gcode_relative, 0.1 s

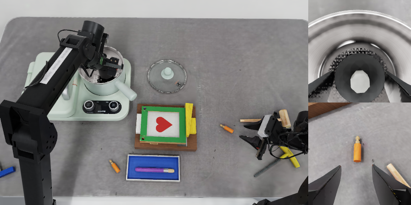R 288 -320 50, 36 63 -69, 87 -50 0, 40. L 506 177 106, 38 -9 -92, -24 -97 0, 60. Camera 8 12 849, 44 -2 -90, 1 -100 3

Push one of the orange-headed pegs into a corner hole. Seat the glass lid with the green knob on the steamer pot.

T1 G91 G1 X4.5 Y8.6 Z-8.0 A-0.2 B-0.1 C0.0 S40.5
T2 G91 G1 X-0.3 Y-0.7 Z17.1 A0.0 B-0.3 C0.1 S58.9
